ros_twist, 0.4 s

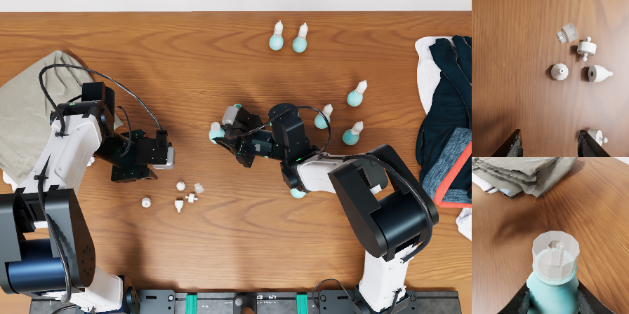R 365 61 86, 33 87 -36, 93 -36 -2, 26. L 283 202 92, -4 -42 -91, -100 0 4, 38. Camera 24 30 908, 33 -1 -94, 0 -100 1

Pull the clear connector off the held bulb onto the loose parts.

right_twist: {linear: {x: 0.000, y: 0.000, z: 0.000}, angular: {x: 0.00, y: 0.00, z: 0.00}}
right_gripper: {position: 0.016}
left_twist: {linear: {x: 0.096, y: -0.078, z: 0.040}, angular: {x: -0.46, y: 0.02, z: 0.02}}
left_gripper: {position: 0.039}
